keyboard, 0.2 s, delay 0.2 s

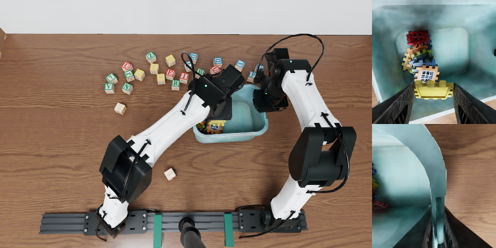R 278 790 346, -1 100 -2, 100 1 7, 13. L 112 741 313, 23 95 22, 97 -22 -5, 50. Camera 893, 2 94 35, 100 -2 0

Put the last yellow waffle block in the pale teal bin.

R> x7 L> a46 r9 s4 k2 e2 j3 z19
